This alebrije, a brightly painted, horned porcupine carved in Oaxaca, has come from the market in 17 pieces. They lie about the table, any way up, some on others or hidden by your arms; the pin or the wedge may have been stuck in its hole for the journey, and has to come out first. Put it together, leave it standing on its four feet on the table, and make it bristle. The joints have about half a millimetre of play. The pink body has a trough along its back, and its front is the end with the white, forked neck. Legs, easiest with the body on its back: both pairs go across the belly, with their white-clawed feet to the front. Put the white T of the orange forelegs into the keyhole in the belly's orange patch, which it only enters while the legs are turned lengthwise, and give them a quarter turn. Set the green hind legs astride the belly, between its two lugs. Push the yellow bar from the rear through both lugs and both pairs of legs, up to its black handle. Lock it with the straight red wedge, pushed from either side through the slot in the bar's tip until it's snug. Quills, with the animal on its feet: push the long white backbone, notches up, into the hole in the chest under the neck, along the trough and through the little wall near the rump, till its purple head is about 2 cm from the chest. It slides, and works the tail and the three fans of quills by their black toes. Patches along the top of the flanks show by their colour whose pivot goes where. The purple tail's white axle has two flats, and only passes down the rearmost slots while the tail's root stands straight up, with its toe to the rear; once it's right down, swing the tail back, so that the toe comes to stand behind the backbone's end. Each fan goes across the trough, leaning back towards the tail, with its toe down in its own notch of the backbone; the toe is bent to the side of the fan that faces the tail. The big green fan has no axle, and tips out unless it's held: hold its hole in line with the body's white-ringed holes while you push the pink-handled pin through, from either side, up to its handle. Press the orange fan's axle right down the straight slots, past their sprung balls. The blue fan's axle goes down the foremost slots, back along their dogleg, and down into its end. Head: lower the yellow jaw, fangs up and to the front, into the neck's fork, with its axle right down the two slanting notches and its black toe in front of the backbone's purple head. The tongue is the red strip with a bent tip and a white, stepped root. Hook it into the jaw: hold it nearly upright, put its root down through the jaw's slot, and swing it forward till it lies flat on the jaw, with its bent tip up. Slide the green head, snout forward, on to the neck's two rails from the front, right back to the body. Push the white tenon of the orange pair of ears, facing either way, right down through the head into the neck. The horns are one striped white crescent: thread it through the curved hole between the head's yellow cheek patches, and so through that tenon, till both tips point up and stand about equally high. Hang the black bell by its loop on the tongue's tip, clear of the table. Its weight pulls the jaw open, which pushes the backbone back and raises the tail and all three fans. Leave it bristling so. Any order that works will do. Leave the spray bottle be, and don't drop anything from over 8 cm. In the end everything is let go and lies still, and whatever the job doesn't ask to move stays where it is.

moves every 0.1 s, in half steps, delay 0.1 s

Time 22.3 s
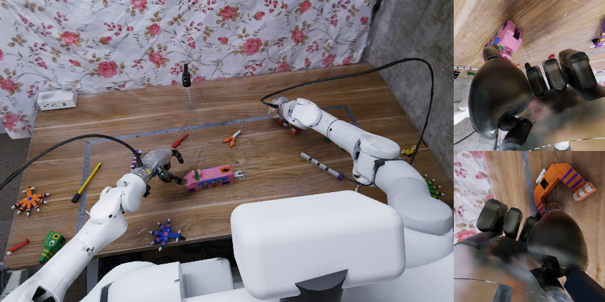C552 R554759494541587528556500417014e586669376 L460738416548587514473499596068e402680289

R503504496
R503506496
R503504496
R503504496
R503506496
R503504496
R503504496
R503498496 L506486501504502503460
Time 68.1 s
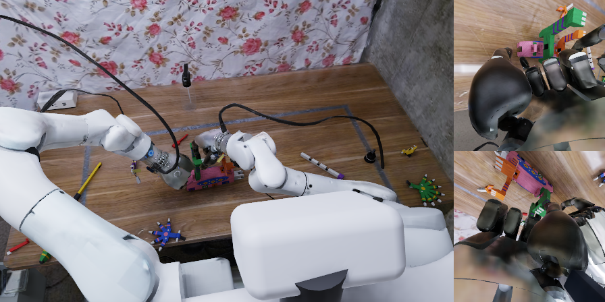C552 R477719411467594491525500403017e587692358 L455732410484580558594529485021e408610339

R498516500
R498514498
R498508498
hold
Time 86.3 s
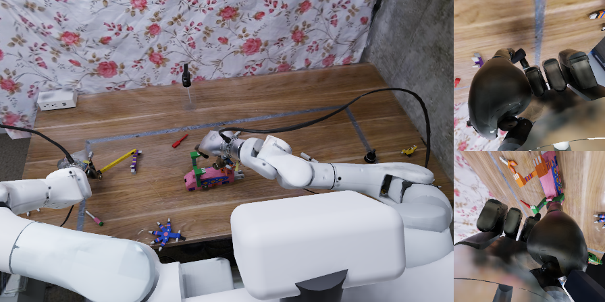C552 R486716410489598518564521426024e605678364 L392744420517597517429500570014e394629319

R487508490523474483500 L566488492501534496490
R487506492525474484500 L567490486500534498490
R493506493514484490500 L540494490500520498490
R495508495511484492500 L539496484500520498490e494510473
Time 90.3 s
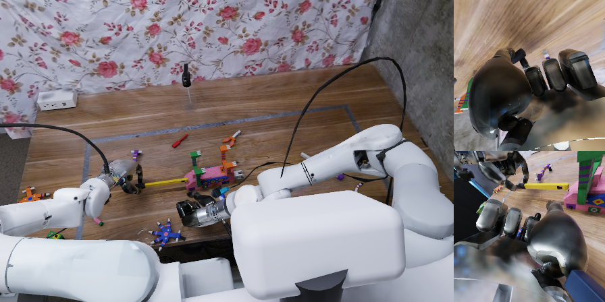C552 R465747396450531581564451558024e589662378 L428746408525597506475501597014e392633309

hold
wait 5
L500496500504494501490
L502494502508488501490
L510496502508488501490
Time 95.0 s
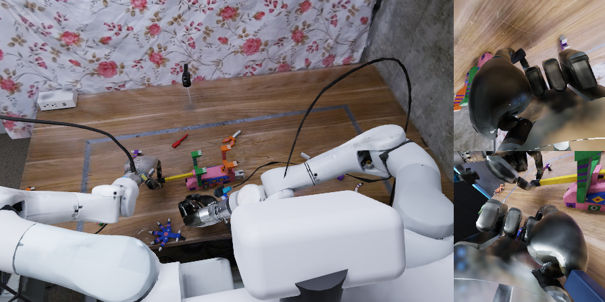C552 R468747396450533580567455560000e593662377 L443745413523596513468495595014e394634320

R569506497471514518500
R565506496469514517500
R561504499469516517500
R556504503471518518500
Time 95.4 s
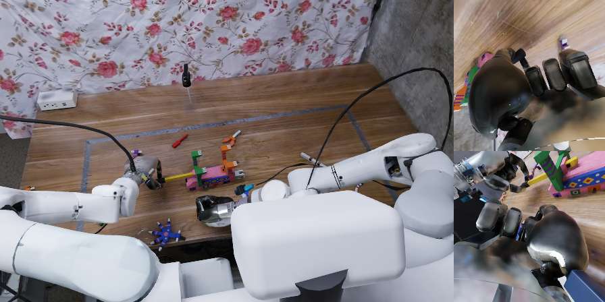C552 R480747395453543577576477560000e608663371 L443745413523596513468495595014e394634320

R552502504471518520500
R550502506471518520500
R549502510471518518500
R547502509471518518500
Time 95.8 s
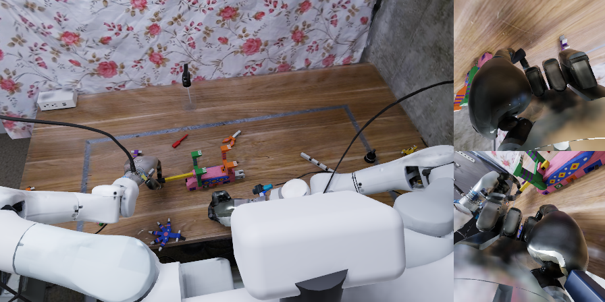C552 R490748394455553572585500553000e618664364 L443745413523596513468495595014e394634320

R545502513471518518500
R543504513471520518500
R541502512473520518500
R541502510473520516500
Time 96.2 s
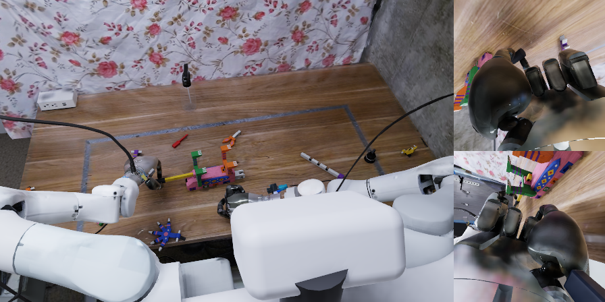C552 R498748396455561565589522540000e624665358 L443745413523596513468495595014e394634320

R539502512471520516500
R537502512471520516500
R534502513473520516500
R534502513473520516500
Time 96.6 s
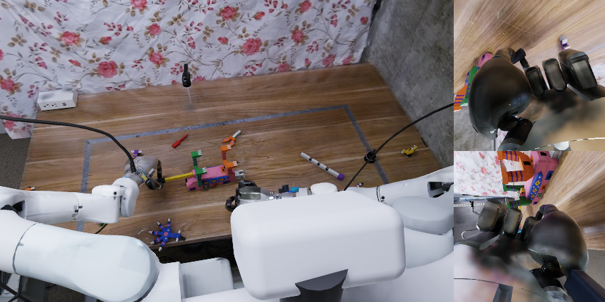C552 R505748397456569558589539521000e628665353 L443745413523596513468495595014e394634320

R532502515471520516500
R530502515471522516500
R528500514474522514500
R526500512472520514500
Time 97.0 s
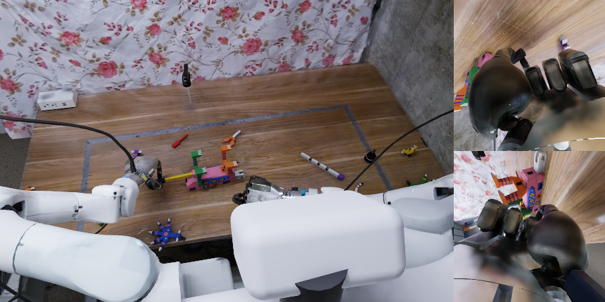C552 R511748400456575549586552499000e631666350 L443745413523596513468495595014e394634320

R522498514471520516500
R522500516473522516500
R520500515474522514500
R520500515472522514500
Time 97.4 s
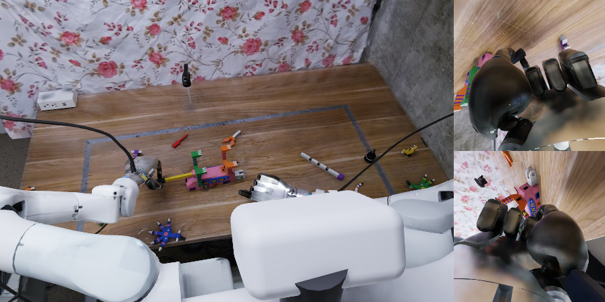C552 R515749402454579540578558475000e632666348 L443745413523596513468495595014e394634320

R516496517472520514500
R514498516472520514500
R511498518472520514500
R512498516472522514500
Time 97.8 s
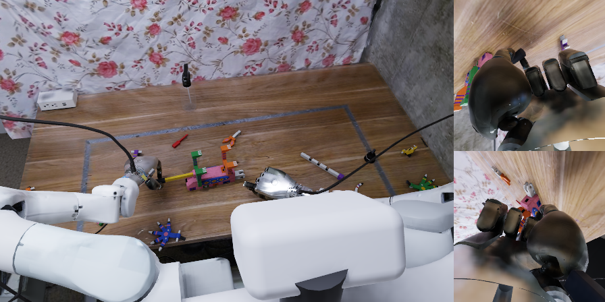C552 R518749405451582530566557452000e633666346 L443745413523596513468495595014e394634320

R509496518472522512500
R507496519472520512500
R507496521472520514500
R507496521472522514500
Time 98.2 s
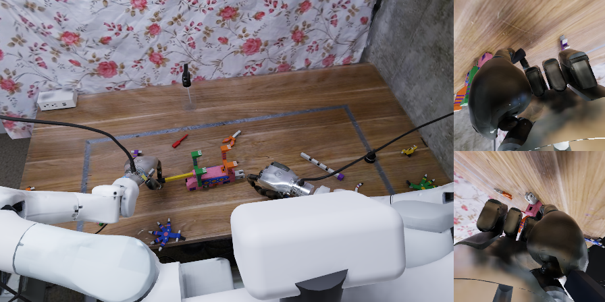C552 R520749409448583521552550431000e634665346 L443745413523596513468495595014e394634320

R503496521472522512500
R501496522472522512500
R500496526472522512500
R496496526472520512500
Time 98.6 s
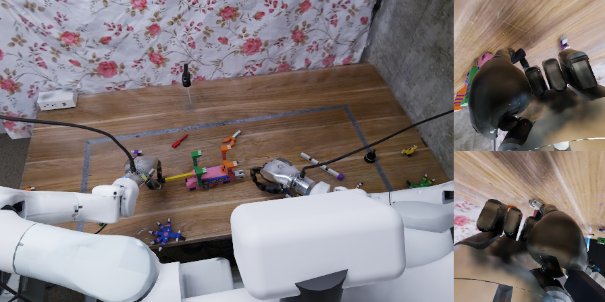C552 R521749413443581512535537414000e633665346 L443745413523596513468495595014e394634320

R492494525472520512500
R490494527472520512500
R487492528474522512500
R487492532474522512500
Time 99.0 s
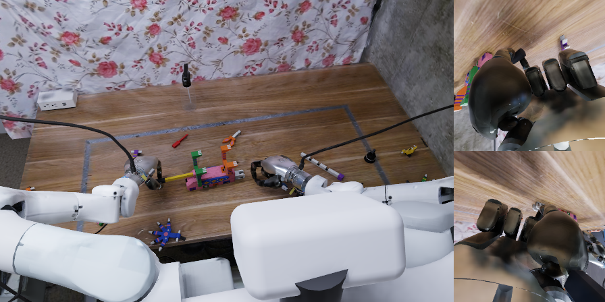C552 R520750418438578504519520404000e632666348 L443745413523596513468495595014e394634320

R481492533472520514500
R478492535472520512500
R472494538476518510500
R464494535480516511500
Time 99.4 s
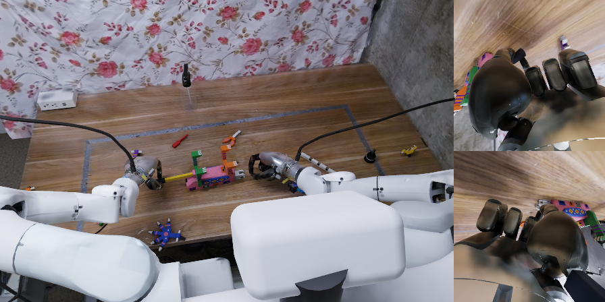C552 R517750423432573498503500400000e628667352 L443745413523596513468495595014e394634320

R474496524487510506500
R478500513493504503500
R477506507
R475506504498502502500
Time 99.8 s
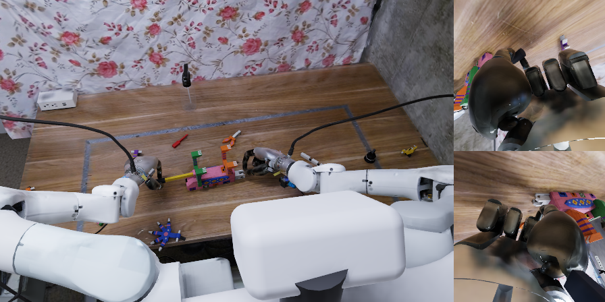C552 R511750427429570496497492400000e624669356 L443745413523596513468495595014e394634320

R481506503
R486504502
R486504500
R486506500
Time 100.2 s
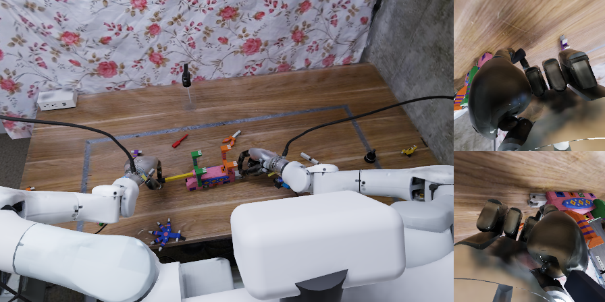C552 R508752427429570496496491401000e621672357 L443745413523596513468495595014e394634320

R488504500
R492504501
R494502501
hold
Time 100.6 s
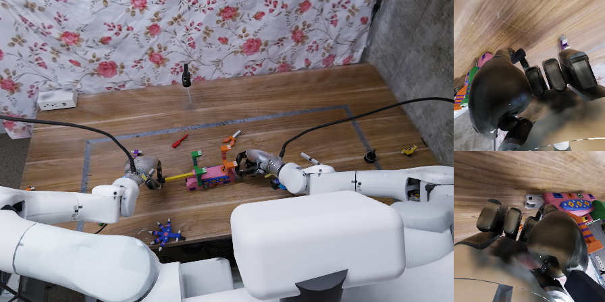C552 R505753427428570496496491401000e619673358 L443745413523596513468495595014e394634320

hold
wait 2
L506500501
L512502502
L522502503
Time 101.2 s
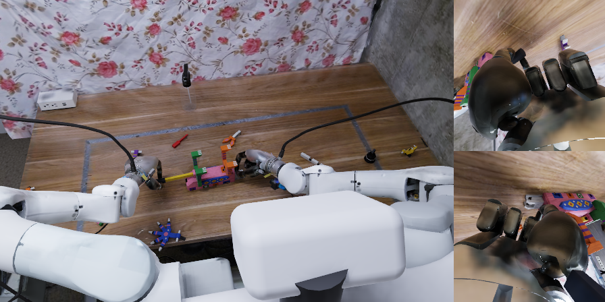C552 R505753427428570496496491401000e619673358 L444745413523596513468495595014e395634321

L528502504
L530502505
L532502505
L534500503
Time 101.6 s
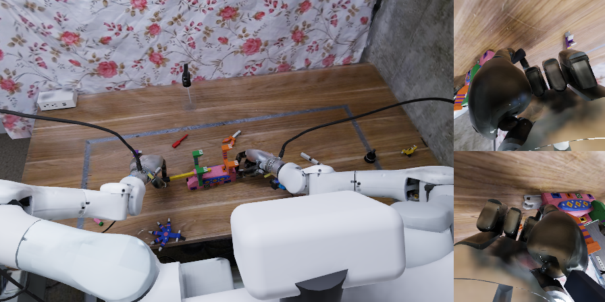C552 R505753427428570496496491401000e619673358 L448745414523597513467495594014e396635324

L536500504
R496500497 L532500501
R493500495 L535500497
R491498493 L537498498
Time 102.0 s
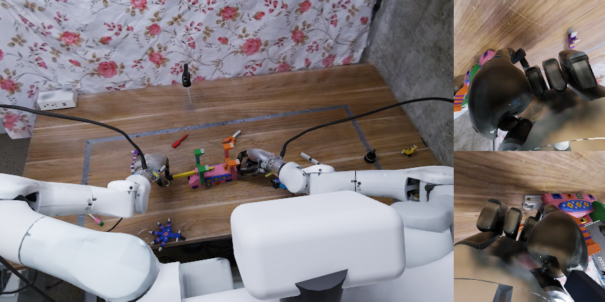C552 R507753428429570498495491401000e619673358 L450745416521597513466494594014e397636327

R489498490 L541498498500504498490
R488498488 L541498496
R486496488 L545498495499506496490
R486496488 L547498495499506494490
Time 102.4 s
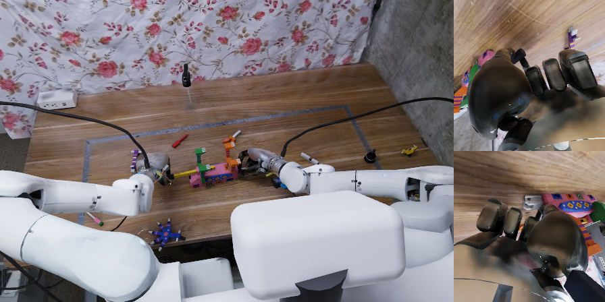C552 R508753429429571498494492401000e619673358 L450745417519597514465493593014e398636329

R484496485 L546498493499506494490
R480496485 L544498491499506494490
R480496485 L542498490499508494490
R480496483 L542498490499508492490
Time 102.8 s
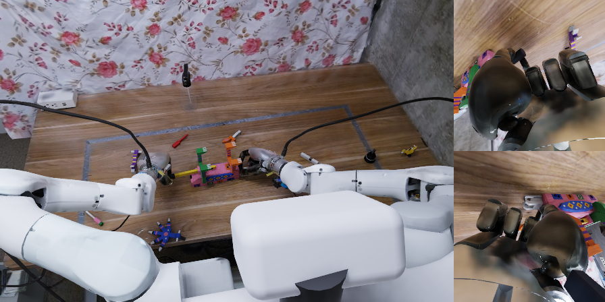C552 R508753430430571499494492401000e619673358 L451745417519597514464493593014e399637330

R478496482 L540498490499508492490
R478496482 L540498490499508492490
R478496482 L540498490499508494490
R478496482 L540498490499506494490
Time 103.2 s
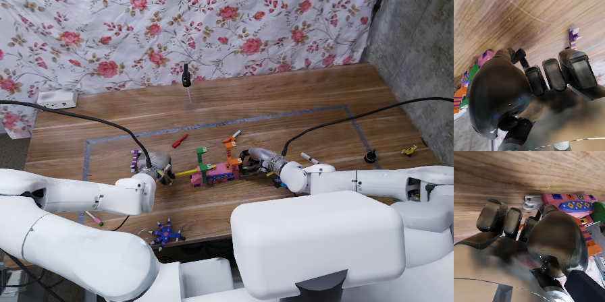C552 R508753430430571499494492401000e619673358 L451745417519597514464493593014e399637330

R478496482 L540498490499506494490
R480496483 L542498490499508492490
R478496482 L540498490499508492490
R478496482 L540498490499508494490
R478496482 L540498490499508494490
